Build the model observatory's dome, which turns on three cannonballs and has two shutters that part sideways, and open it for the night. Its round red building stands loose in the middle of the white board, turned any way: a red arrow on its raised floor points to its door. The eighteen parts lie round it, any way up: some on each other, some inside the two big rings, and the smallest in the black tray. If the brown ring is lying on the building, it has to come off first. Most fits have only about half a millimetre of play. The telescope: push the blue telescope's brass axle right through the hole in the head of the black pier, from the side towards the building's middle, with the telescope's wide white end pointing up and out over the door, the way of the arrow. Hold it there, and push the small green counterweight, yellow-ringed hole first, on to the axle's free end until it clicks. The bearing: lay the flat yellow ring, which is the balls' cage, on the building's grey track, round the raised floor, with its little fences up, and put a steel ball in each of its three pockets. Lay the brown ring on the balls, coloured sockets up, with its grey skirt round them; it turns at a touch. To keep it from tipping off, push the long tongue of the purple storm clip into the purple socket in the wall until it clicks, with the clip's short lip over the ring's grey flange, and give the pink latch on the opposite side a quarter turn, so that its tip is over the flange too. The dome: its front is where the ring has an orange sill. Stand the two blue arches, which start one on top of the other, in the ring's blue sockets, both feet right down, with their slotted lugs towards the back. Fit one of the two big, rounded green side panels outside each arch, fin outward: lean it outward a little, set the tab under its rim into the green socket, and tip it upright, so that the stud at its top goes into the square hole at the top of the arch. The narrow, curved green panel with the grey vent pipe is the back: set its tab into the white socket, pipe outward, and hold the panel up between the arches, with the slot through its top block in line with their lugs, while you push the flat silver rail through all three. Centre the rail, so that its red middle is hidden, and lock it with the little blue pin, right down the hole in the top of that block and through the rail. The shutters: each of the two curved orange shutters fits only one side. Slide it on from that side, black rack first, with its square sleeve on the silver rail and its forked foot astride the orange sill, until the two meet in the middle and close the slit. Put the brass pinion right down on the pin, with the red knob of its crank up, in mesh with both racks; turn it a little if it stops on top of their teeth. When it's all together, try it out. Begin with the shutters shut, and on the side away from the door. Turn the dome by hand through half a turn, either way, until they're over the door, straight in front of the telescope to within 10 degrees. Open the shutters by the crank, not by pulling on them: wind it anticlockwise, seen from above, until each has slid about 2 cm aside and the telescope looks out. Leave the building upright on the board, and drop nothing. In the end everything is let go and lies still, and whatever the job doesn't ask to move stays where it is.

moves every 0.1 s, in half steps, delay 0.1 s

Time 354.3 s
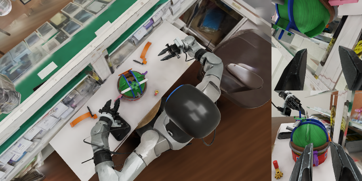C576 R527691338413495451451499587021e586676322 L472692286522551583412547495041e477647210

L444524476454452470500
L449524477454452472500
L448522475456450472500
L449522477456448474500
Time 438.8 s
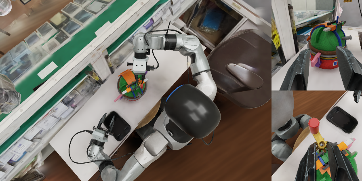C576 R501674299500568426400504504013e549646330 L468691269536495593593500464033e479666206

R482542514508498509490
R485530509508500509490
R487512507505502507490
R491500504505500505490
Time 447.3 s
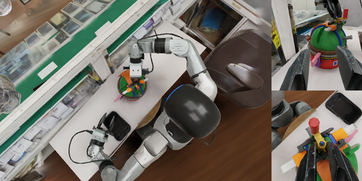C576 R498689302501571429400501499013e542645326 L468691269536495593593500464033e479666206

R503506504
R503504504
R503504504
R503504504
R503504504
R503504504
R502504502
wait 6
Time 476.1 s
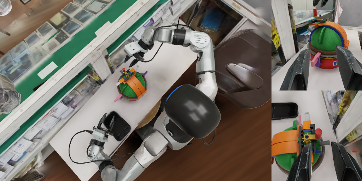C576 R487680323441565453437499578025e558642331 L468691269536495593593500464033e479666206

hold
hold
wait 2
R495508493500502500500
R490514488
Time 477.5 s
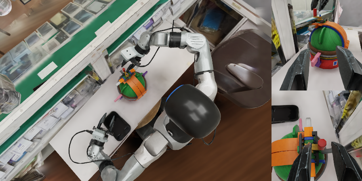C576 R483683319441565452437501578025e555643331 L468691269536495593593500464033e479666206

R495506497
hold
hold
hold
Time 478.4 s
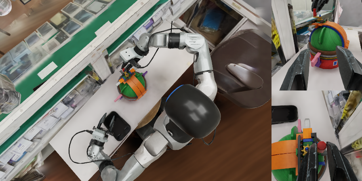C576 R482684319440565453438500578011e554644331 L468691269536495593593500464033e479666206

R502500502500500498489
R500500502502500500489
hold
hold
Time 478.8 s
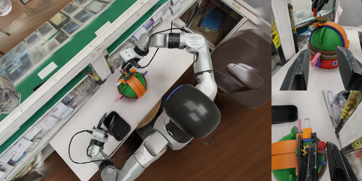C576 R482684319440565453438500579011e554644331 L468691269536495593593500464033e479666206

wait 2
R495500495
R492500489
R489500486
R490500481
R494502479
R495502476
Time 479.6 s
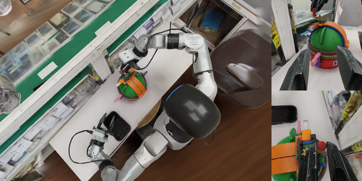C576 R481684317440565454438499579011e553643330 L468691269536495593593500464033e479666206

R499502476
R501500475
R505500475
R510500476
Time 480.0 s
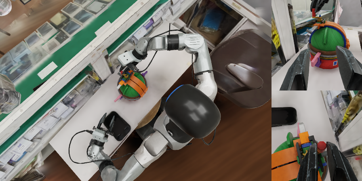C576 R480683315439565456439497580011e553643330 L468691269536495593593500464033e479666206

R515502473495498497490
R517502474493498497490
R515504481495498497490
R510502490
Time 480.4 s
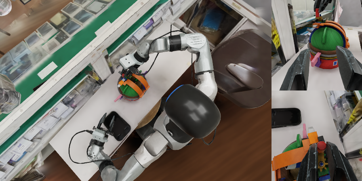C576 R482683311440565454438499579011e555642330 L468691269536495593593500464033e479666206

R511502492
R511502492
R511502492
R511502494
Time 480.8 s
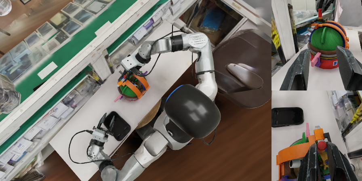C576 R484684310440565454438499579011e556642331 L468691269536495593593500464033e479666206

R513502493
R509502496
R506500497
hold
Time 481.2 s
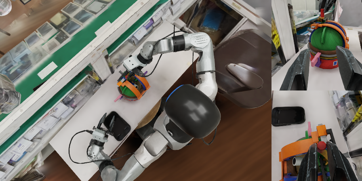C576 R486684310440565454438499578011e558642331 L468691269536495593593500464033e479666206

hold
hold
hold
hold
hold
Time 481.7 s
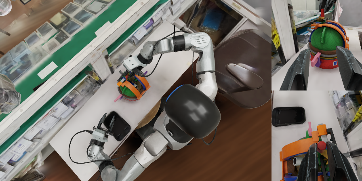C576 R486684309440565453438499579011e558642331 L468691269536495593593500464033e479666206

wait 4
R498500500502500500514
R498500502502500500511
R498500502502500502508
hold
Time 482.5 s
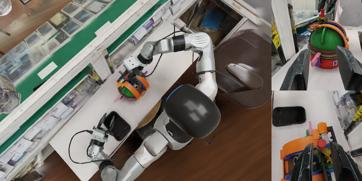C576 R486684309440565453438500579021e558642331 L468691269536495593593500464033e479666206

R503492507
R510488512
R522476518
R530468519
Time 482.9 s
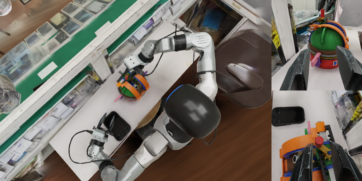C576 R487682311439565454439499579021e560641331 L468691269536495593593500464033e479666206

R521476514
R511490504
hold
hold
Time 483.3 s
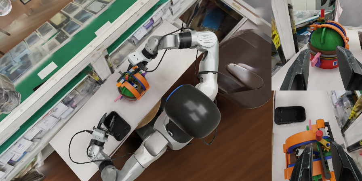C576 R490679313439565454439499579021e564640331 L468691269536495593593500464033e479666206

hold
R515494515495502505500
R530488529488504510500
R548502548472508524500
R558518556460510534500
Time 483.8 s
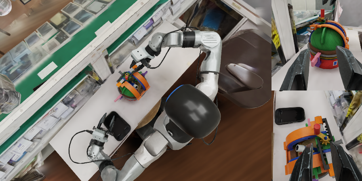C576 R494678317436560452441502581021e568642330 L468691269536495593593500464033e479666206

R567528562459512542500
R571524562464510548500
R580524558471510548500
R585524561476512547500
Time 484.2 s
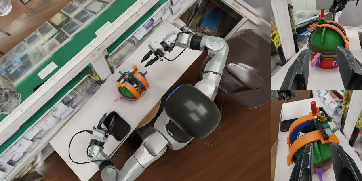C576 R507686327422531445446511583021e579652330 L468691269536495593593500464033e479666206

R581516552484510544500e524574487
R577510548491510540500e519574484
R567502542501510536500
R558498536506510531500
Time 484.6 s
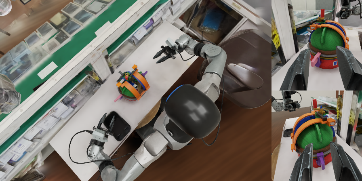C576 R522691334416505447447509584021e583665328 L468691269536495593593500464033e479666206

R532500520506508521500
R511502506505508513500
R502502500501504506500e508516490
R504506497e509512492
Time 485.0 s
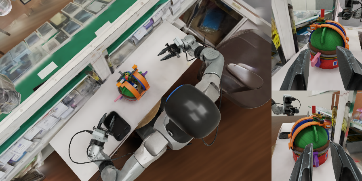C576 R526690338413495450450499587021e584670326 L468691269536495593593500464033e479666206

R502504498
R502504500
R504506499
R504506499
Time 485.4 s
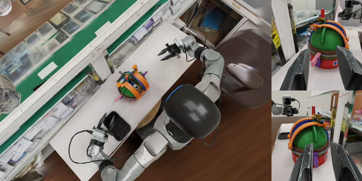C576 R526690337413494450450499587021e584672325 L468691269536495593593500464033e479666206

R504506499
R502504500
R502504500
hold
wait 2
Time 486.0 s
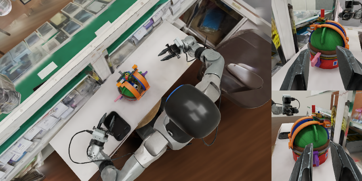C576 R527691337413495451451500587021e584672325 L468691269536495593593500464033e479666206

hold
hold
hold
hold
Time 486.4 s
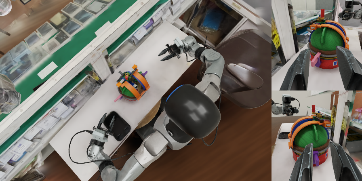C576 R527691337413495451451500587021e584672325 L468691269536495593593500464033e479666206

hold
hold
hold
hold
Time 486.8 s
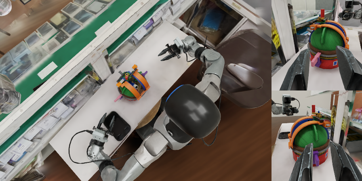C576 R527691337413495451451500587021e584672325 L468691269536495593593500464033e479666206

hold
hold
hold
hold
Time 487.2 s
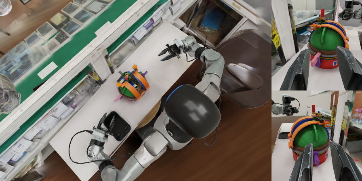C576 R527691337413495451451500587021e584672325 L468691269536495593593500464033e479666206

done
